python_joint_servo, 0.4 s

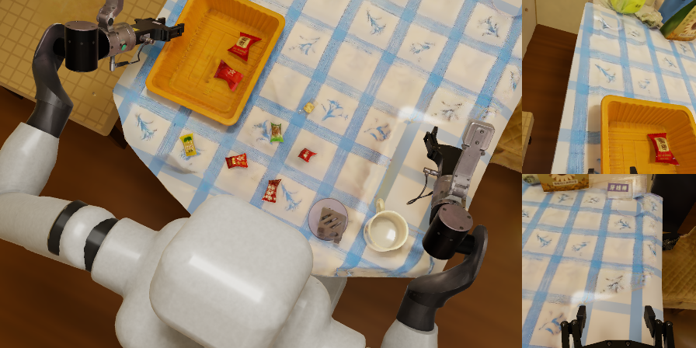R joints -7 18 0 -125 24 62 -8, 466 -234 173, 80 10 -60, 14 -99 1, 71. L joints 10 45 -13 -99 -66 55 0, 450 393 101, 65 -25 -71, 2 -94 35, 44. Camera 46 -26 1400, 16 8 -98, 45 -89 0
right.servo_j([-0.118, 0.308, -0.001, -2.173, 0.412, 1.085, -0.133])
right.gripper.move(0.071)
left.servo_j([0.181, 0.778, -0.221, -1.720, -1.147, 0.954, -0.002])
left.gripper.move(0.044)

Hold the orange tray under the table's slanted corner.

left.servo_j([0.188, 0.798, -0.205, -1.714, -1.167, 0.939, 0.013])
